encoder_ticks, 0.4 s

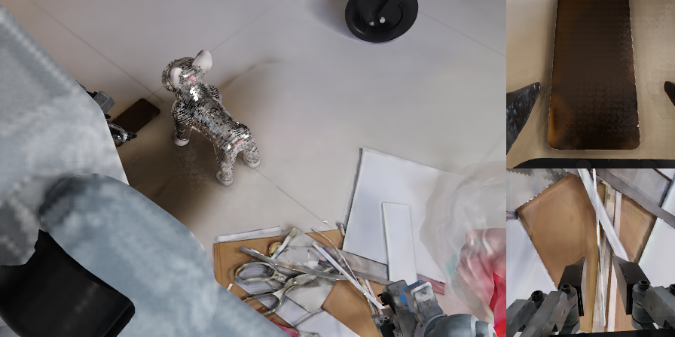R joints -30 39 -42 55 22 8 -43, 418 -332 39, 16 47 -87, 95 -31 1, 25. L joints 23 -30 96 -78 -107 -39 -16, 319 454 12, 64 9 -77, 15 -99 0, 101. Camera -18 -425 1108, 38 41 -83, 74 -67 0
1708,2486,1566,2674,2302,2134,1562,25,2311,1701,3142,1165,832,1607,1861,101

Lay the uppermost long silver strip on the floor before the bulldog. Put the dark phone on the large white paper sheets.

1707,2506,1563,2648,2298,2142,1566,24,2361,1693,3066,1206,852,1641,1869,101
